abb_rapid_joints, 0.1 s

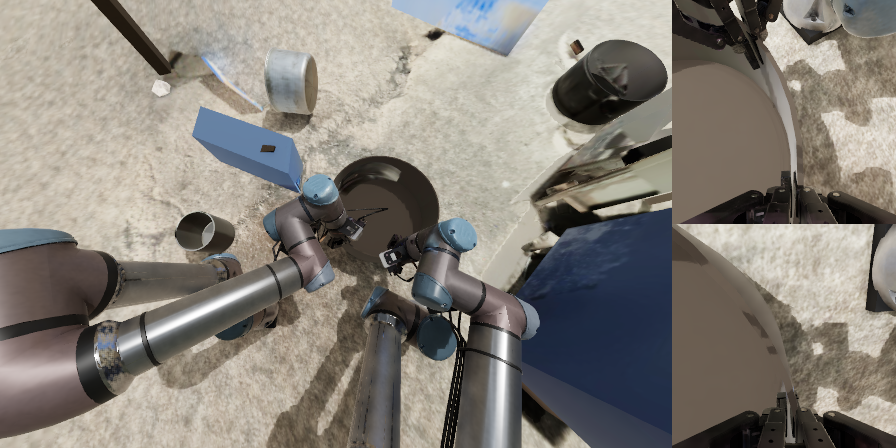R joints 67 -128 144 -93 -75 -109, 224 -176 139, -9 32 -94, -99 7 12, 6. L joints 32 -93 126 -127 -108 -113, 272 -33 144, -22 -22 -95, -82 57 5, 4. Camera 152 -31 837, 25 5 -97, 6 -100 -4
T_ROB_R: MoveAbsJ [67.2,-128.5,143.6,-92.9,-75.4,-108.9], vmax, fine, tool0;
T_ROB_R: g_MoveTo 5.7;
T_ROB_L: MoveAbsJ [32.4,-92.7,125.7,-127.3,-108.2,-113.1], vmax, fine, tool0;
T_ROB_L: g_MoveTo 4.4;

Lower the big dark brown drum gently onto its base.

T_ROB_R: MoveAbsJ [67.3,-129.5,144.6,-93.9,-75.4,-108.9], vmax, fine, tool0;
T_ROB_R: g_MoveTo 0.0;
T_ROB_L: MoveAbsJ [32.1,-93.0,127.1,-129.8,-108.0,-113.4], vmax, fine, tool0;
T_ROB_L: g_MoveTo 0.0;
